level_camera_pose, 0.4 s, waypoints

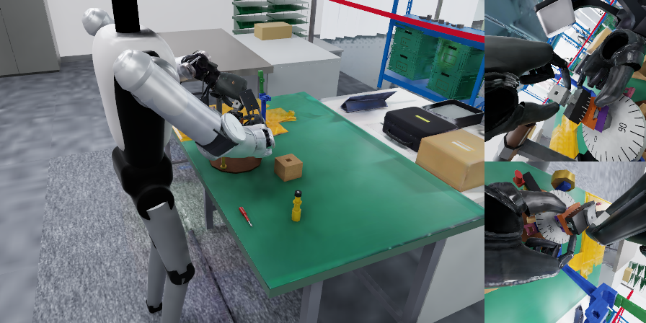R -6 602 1315, -76 31 57, 60 0 80, 40, tips 74 130 70, 41 141 146, 26 99 68, 2 107 72, -20 113 68. L -21 553 1332, 29 85 43, -81 -2 58, 29, tips 50 -125 89, 6 -131 147, -8 -97 68, -29 -99 69, -49 -97 67. Camera 768, 0 51 86, 100 0 0
R498651579424531557560500580040t500500500i500500500m500500500r500500500l500500500 L495638583529585543419498558029t500500500i500500500m500500500r500500500l500500500

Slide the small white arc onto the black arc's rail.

R499650579425531558561500579000 L494638583522591535419497559000
